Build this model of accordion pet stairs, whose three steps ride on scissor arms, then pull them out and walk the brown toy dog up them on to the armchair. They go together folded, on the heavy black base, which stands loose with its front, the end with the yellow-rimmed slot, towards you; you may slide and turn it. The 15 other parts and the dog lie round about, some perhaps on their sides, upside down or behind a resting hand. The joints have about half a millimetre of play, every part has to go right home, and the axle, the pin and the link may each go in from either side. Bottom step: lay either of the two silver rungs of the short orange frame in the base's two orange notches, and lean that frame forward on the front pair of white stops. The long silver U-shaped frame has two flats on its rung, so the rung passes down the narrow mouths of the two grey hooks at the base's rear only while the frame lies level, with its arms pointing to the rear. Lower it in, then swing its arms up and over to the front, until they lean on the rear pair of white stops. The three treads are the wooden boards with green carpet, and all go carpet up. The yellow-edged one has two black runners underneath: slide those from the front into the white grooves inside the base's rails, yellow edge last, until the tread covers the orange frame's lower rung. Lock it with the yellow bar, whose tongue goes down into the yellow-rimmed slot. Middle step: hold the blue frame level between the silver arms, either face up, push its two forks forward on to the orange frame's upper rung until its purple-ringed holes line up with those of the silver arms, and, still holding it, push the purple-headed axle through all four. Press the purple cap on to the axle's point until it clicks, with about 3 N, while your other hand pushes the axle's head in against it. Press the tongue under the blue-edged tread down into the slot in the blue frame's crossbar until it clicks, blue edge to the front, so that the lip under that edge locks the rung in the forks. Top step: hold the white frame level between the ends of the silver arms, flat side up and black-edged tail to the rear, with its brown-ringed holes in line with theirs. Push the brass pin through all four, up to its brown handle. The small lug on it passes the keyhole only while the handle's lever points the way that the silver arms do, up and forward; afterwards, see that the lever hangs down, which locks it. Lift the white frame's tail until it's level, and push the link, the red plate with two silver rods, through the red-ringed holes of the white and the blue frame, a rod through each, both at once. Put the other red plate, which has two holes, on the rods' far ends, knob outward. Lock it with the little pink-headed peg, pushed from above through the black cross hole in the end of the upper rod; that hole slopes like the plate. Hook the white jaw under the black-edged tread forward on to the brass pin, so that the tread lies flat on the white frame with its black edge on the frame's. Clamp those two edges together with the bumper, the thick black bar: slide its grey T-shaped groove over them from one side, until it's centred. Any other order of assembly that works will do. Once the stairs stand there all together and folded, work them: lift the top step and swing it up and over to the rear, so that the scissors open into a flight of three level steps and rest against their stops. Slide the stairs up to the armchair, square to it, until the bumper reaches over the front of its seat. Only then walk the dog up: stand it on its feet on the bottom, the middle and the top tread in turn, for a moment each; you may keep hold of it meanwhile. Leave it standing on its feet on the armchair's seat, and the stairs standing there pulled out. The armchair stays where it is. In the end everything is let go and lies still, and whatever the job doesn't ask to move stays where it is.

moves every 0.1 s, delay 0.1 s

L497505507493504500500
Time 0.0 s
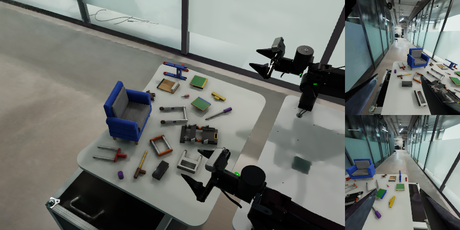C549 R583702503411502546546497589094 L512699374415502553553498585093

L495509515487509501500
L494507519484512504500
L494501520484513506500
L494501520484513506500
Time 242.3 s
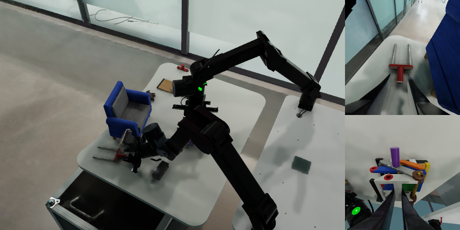C549 R523740442498599486600500490014 L450755418417553517520500598036

L496505503
L496505504
L496505503
L498504502
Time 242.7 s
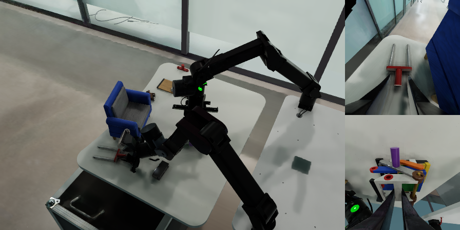C549 R523740442498599486600500490014 L449757419417553518521500598036

L500503502
L501501502
L501501502
L501501502499501499464
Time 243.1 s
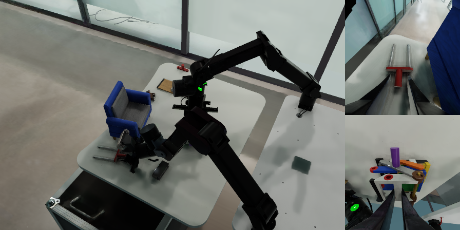C549 R523740442498599486600500490014 L448757419417553517521500598036

L501501502499501499464
L500501501500501500479
L500501501500501500486
L501500501500501500486
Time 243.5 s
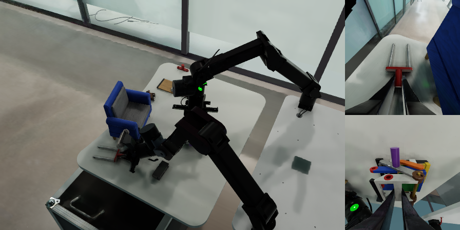C549 R523740442498599486600500490014 L448757419417554518521501598015

L501500501500500500486
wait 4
L509485494501504498490
L518470488502508497490
L524468487504512496490
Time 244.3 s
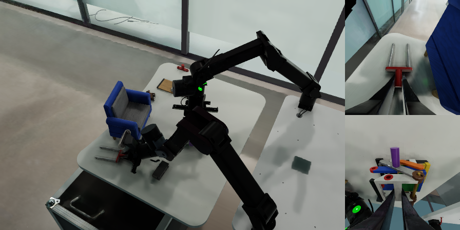C549 R523740442498599486600500490014 L451756417420556521525500597015

L525473487505514497490
L523484489504513497490
L524485490505513497490
L526482488506514497490
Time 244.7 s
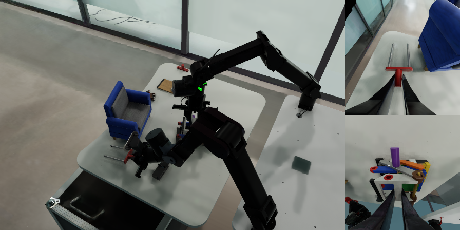C549 R523740442498599486600500490014 L461749411428560535539493592015

L523483491506513498490
L523483490505513498490
L527484488505515497490
L525486490505514497490
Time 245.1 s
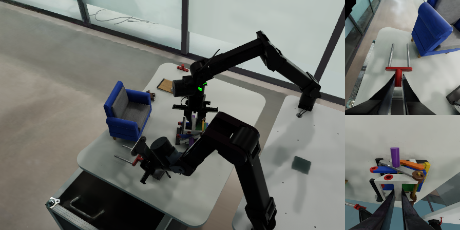C549 R523740442498599486600500490014 L471744405438561549552485584015

L527488489505514497490
L531489487505515496490
L528490489504514496490
L530492490504514496490
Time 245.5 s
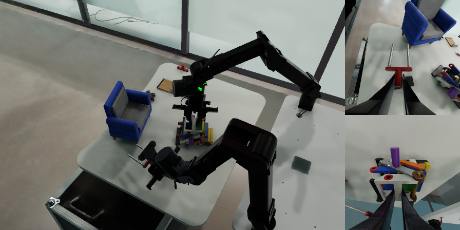C549 R523740442498599486600500490014 L481740400450561562563477574015

L534493488505516496490
L532494490505515496490
L532495490505515496490
L535496489505516495490
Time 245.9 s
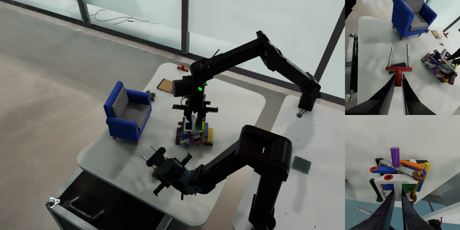C549 R523740442498599486600500490014 L492738395464560571572470562015

L534497491505515495490
L535498490505515495490
L538498489506516495490
L535498491506515495490
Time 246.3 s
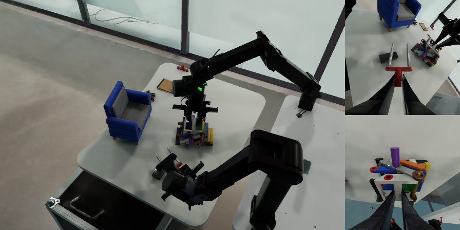C549 R523740442498599486600500490014 L504738390480558579579462548015

L537498492506516495490
L539498492507517495490
L536497493507515496490
L516500511507515495490
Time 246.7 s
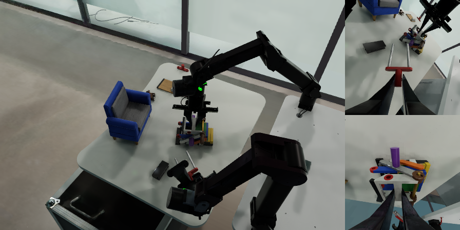C549 R523740442498599486600500490014 L517739386498555583583455532015

L498504528508517494490
L494501526508513496490
L491500524508511495490
L487500525508512494490
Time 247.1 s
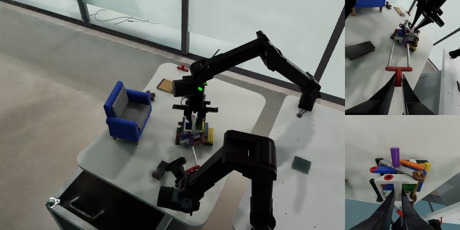C549 R523740442498599486600500490014 L516742393516551585585449515015

L486500525508512495490
L496497515506507495490
L500496514505505495490
L499497516505505495490
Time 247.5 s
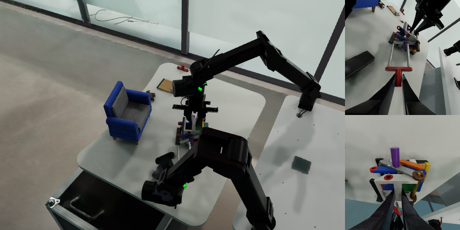C549 R523740442498599486600500490014 L510744400528547584584446503015

L498498517505505496490
L499497513505503496490
L500496511505502496490
L501496510504502496490
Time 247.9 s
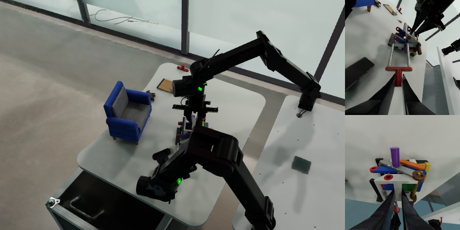C549 R523740442498599486600500490014 L508745404533545583583444497015

L501496510504502496490
L501495510504502497490
L500495509504502497490
L501495508504502496490
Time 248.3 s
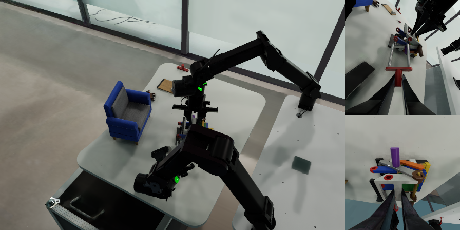C549 R523740442498599486600500490014 L507746407536544583582443495015

L503495505504501496490
L504494503504500497490
L503493503504500497490
L503493503503500497490
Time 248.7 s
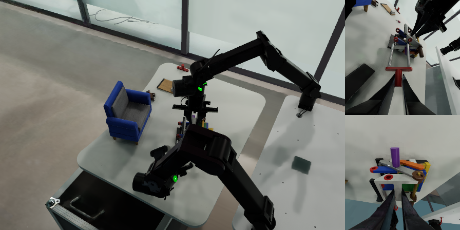C549 R523740442498599486600500490014 L507747408537543582582443493015

L503493503503500497490
L503496502
L501497501
hold
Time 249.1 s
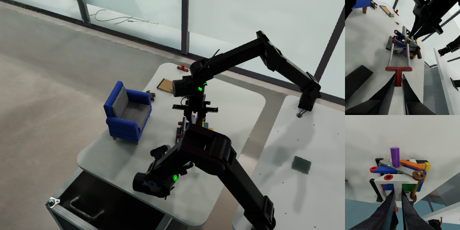C549 R523740442498599486600500490014 L508745408538540583580441492015

hold
hold
hold
hold
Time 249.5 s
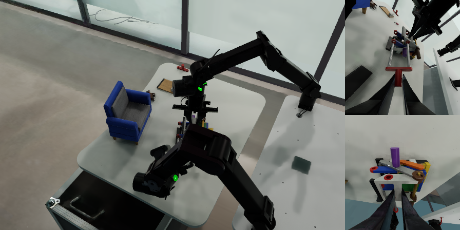C549 R523740442498599486600500490014 L508745409538540584580441492015

R501500500500500498490 L501500501
R501500499 L501499503500501500490
L501499503
L501499503
L501500503
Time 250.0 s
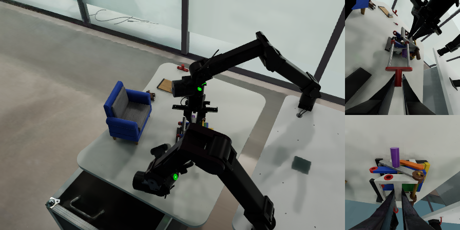C549 R523740442499599486600499490014 L508745409539540583580441491015

L500500504
L500500502
hold
hold
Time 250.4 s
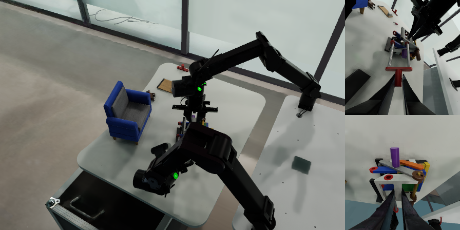C549 R523740442500599486600499490014 L508745410539540583580441491015

hold
hold
L499500501
hold
L499500502
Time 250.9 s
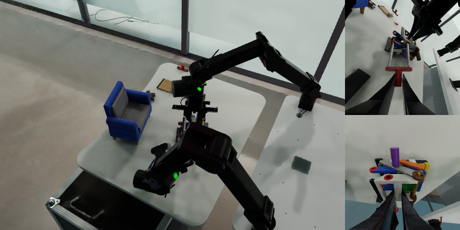C549 R523740442500599486600499490014 L508745410539540583580441491015

L500499502
L500499503
L500500503
L500500505
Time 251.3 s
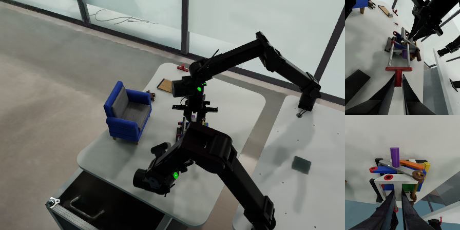C549 R523740442500599486600499490014 L508745411539540583580440491015

L500500507
L501500508
L501500508
L501500507
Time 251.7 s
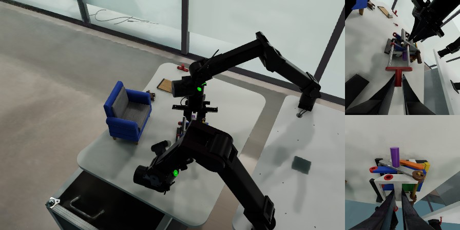C549 R523740442500599486600499490014 L508745414539539583580441491015

L501500507
L501500507500500500490
L501500507
L500500507
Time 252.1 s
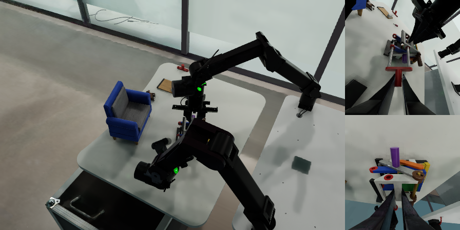C549 R523740442500599486600499490014 L509745416539539583580441491015

L500500507
L501500508
L501500508
L500500507
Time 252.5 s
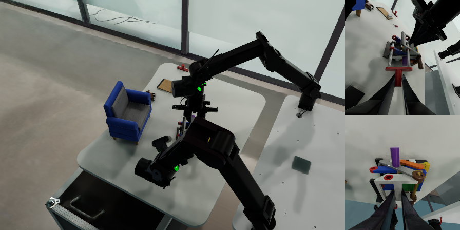C549 R523740442500599486600499490014 L509745419539539583580440491015

L500500507
L500500507
L500500508
L500500509
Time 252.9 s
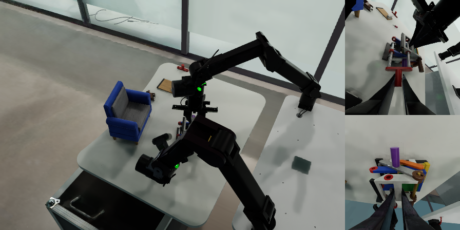C549 R523740442500599486600499490014 L509745421539539583580440491015

L500500508
L500500508
L500500508
L500500508
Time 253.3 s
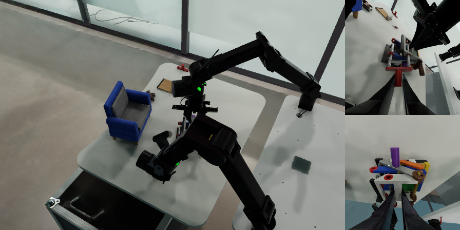C549 R523740442500599486600499490014 L509745424539539583580440491015

L500500507
L500500507
L500500505
L499500503
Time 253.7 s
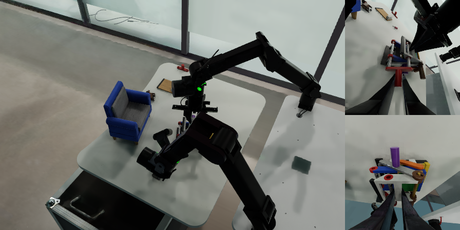C549 R523740442500599486600499490014 L510745426539540583580440491015

hold
hold
L499501501502500501490
L499502501503500501490
L499501501
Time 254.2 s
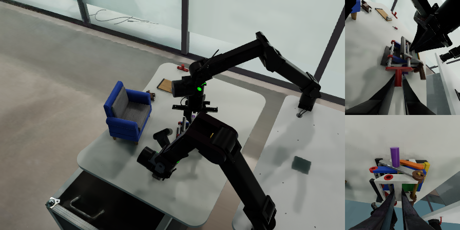C549 R523740442500599486600499490014 L510745426539539583580441491015

L500500501
L500500502
L500500503
L500500503
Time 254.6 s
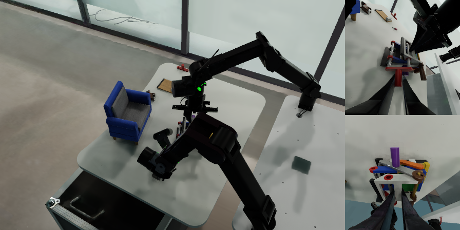C549 R523740442500599486600499490014 L510745427539538584580441490015

L499500503
L500500503
L500500504
L500500506
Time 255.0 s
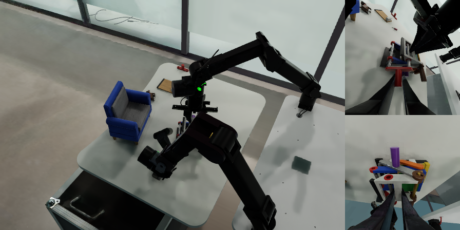C549 R523740442500599486600499490014 L510745428539538584580441490015

L500500508
L500499509
L500499510
R500500497 L500499511
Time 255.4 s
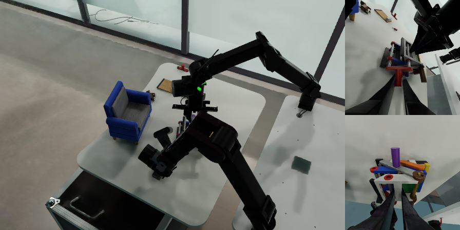C549 R523740443500599488600499490014 L510745429539538584580440491015

R499500496 L500499511
R499499496 L500499511
R499500497 L500500509
R499500497 L500500508
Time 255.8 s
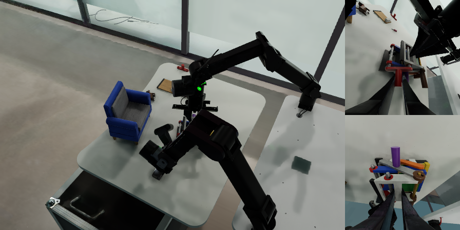C549 R523740443500599487600499490014 L510745432539538584580441490015

R499500498 L499500506
R499500498 L499500503
R499500498 L499500502
R499500498 L499500502
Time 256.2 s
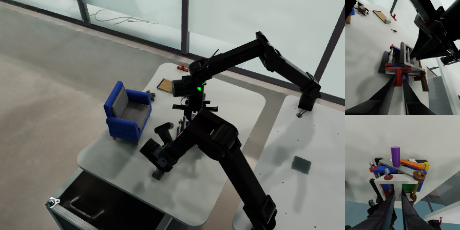C549 R523740443500599487600499490014 L511745434539538584580440490015

R499500498 L499500502
L499500502
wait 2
R499500499499500500514
R499500499499500500507
hold
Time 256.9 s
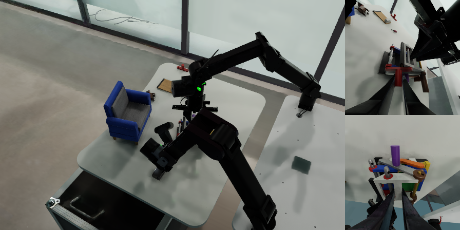C549 R523740440500599484600498491019 L510745434539538584580441490015

R499502513506501500500
R500502514505501499500
R500502512504501499500
R500501508503501500500
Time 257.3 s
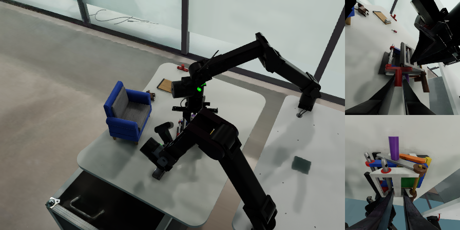C549 R523739440501599483600498491020 L510745435538538584580441490015

R500500504
R499500502
R499498501
R499498501
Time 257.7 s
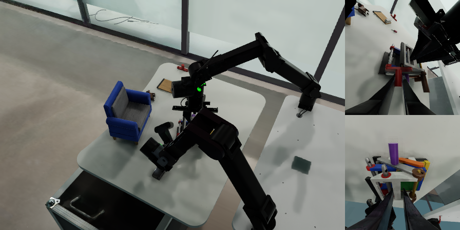C549 R523740441501599485600497491020 L510745434538538584580441490015

hold
R499498500
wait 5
R499489514503498500500
R499478528506497500500
R499485540510497500500
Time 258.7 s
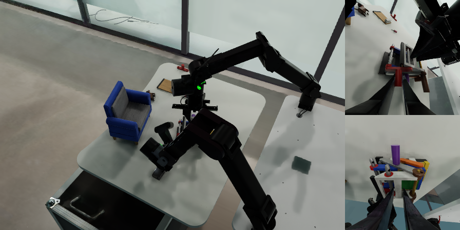C549 R522737444500599487600499491020 L510745434539538584580441490015

R503497543511496499500
R505505538511495498500
R505506535510494498505
R503505536511494499505
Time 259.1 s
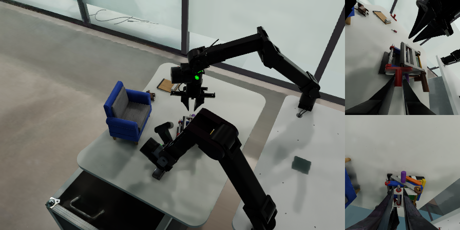C549 R521736460498600501600502495021 L510745434539538584580441490015

R502505536511495499500
R502505537511495499500
R502505538511495499500
R501505537511495499500
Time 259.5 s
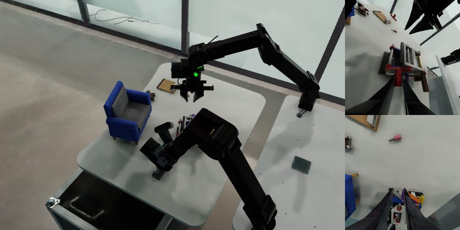C549 R520737475497599515600503501024 L510745434539538584580441490015

R501505537511495499506
R501505537511494499506
R501505537511494499500
R500504537511495500500
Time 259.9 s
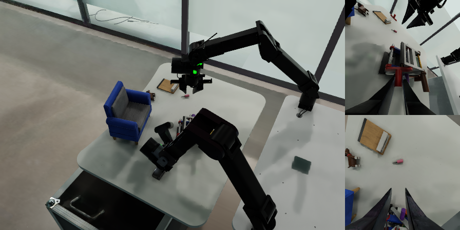C549 R520739489495596528600504507029 L510745434539538584580441490015

R500504537511495500500
R500504537511495500500
R500504538511495499506
R499504538511495499506
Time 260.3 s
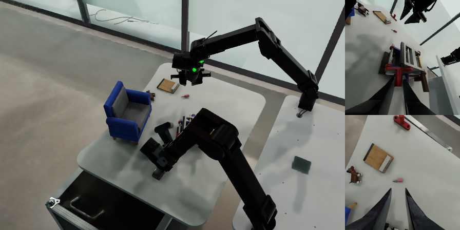C549 R519741504491591541599504512031 L510745434539538584580441490015

R499505538512495499500
R500506537512495499500
R500505538512495499500
R499505538511494499500
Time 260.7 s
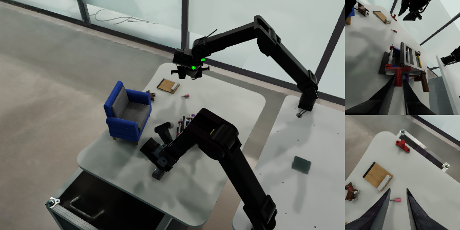C549 R519743519488584553598503518035 L510745434539538584580441490015

R498505538511494500500
R498505537511495500500
R498505534511496499500
R499505523508497499500
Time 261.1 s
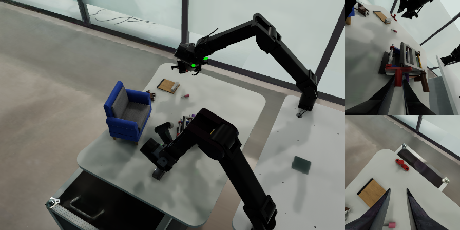C549 R518744534483576563597503524035 L510745434539538584580441490015

R500510516505497498500
R499512514504497498500
R499513514503498498500
R501512513503499497500
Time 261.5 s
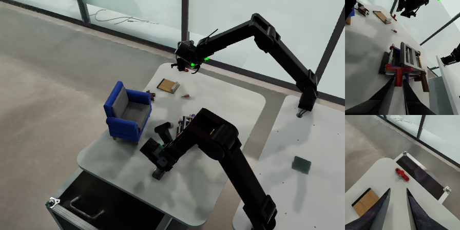C549 R517745541480571567596502527035 L510745434539538584580441490015

R500510510502499498500
R499507508502499498500
R499507506
R500507506502499498500
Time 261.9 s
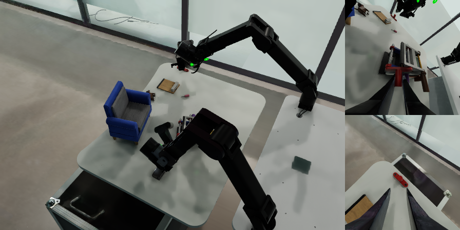C549 R517747545480570569596500527035 L510745434539538584580441490015

R500508506
R500508507502499499500
R501507504
R501506501
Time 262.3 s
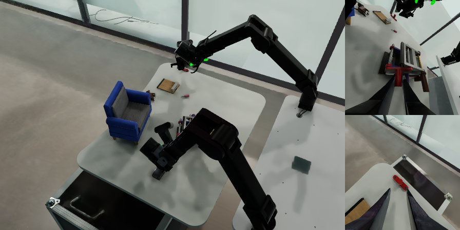C549 R516748547479568570596500528035 L510745434539538584580441490015

R502506499
R502507498
R502507498
R502505498
